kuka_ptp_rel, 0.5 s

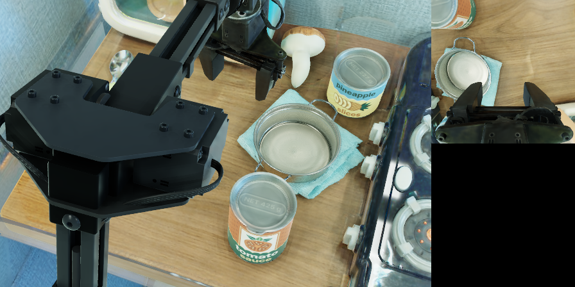R joints 5 24 -10 0 75 13, 391 32 112, -4 -4 -100, 13 99 -5, 50. Camera 11 -97 609, 50 20 -84, 38 -92 0

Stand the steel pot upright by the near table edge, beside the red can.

PTP_REL {A1 -1.82, A2 1.70, A3 4.25, A4 -2.28, A5 -5.67, A6 -0.34}
